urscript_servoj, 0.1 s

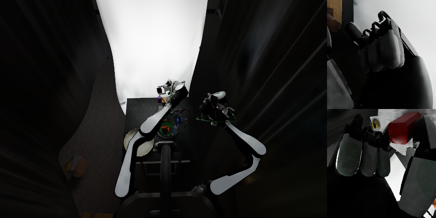R joints 9 -59 61 122 82 151, 451 -337 214, -4 -4 -100, -88 47 2, 26, tips 39 97 69, 43 48 76, 23 76 1, 39 72 -12, 53 71 -25. L joints -2 -132 138 49 52 38, 602 -41 188, -13 -1 -99, 99 -8 -13, 26, tips 33 -99 76, 36 -51 82, 15 -76 10, 30 -76 -4, 44 -76 -15. Camera -127 35 1157, 54 -3 -84, -4 -100 1
servoj([0.1628, -1.0245, 1.0643, 2.1343, 1.4301, 2.6326]) # right
rq_move(187) # right
set_thumb([0.039, 0.097, 0.069]) # right
set_index([0.043, 0.048, 0.076]) # right
set_middle([0.023, 0.076, 0.001]) # right
set_ring([0.039, 0.072, -0.012]) # right
set_little([0.053, 0.071, -0.025]) # right
servoj([-0.0396, -2.2995, 2.4126, 0.8529, 0.9126, 0.6550]) # left
rq_move(186) # left
set_thumb([0.033, -0.099, 0.076]) # left
set_index([0.036, -0.051, 0.082]) # left
set_middle([0.015, -0.076, 0.010]) # left
set_ring([0.030, -0.076, -0.004]) # left
set_little([0.044, -0.076, -0.015]) # left

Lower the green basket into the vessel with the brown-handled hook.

rq_move(255) # right
set_thumb([0.040, 0.097, 0.068]) # right
servoj([-0.0567, -2.2279, 2.2722, 0.8727, 0.9675, 0.6115]) # left
rq_move(159) # left
set_thumb([0.033, -0.100, 0.076]) # left
set_index([0.036, -0.050, 0.082]) # left
set_ring([0.031, -0.076, -0.004]) # left
